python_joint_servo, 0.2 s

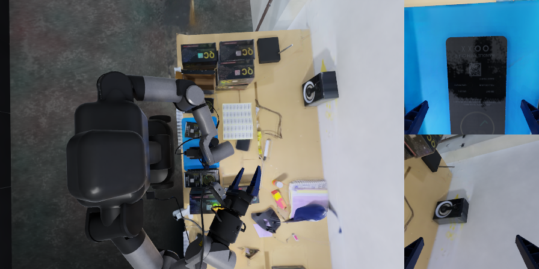R joints -27 -61 -5 -123 85 -52 -4, 440 -102 454, 51 81 -29, 35 12 93, 96. L joints -69 14 -71 -70 -106 -84 24, 278 -35 43, -24 1 -97, 4 100 0, 97. Camera 280 -13 1174, 0 7 -100, 100 -8 0
right.servo_j([-0.472, -1.059, -0.092, -2.151, 1.491, -0.915, -0.067])
right.gripper.move(0.096)
left.servo_j([-1.198, 0.251, -1.247, -1.228, -1.849, -1.463, 0.426])
left.gripper.move(0.097)

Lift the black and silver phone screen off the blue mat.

right.servo_j([-0.472, -1.059, -0.092, -2.151, 1.490, -0.916, -0.067])
left.servo_j([-1.199, 0.244, -1.252, -1.211, -1.851, -1.461, 0.432])
left.gripper.move(0.086)
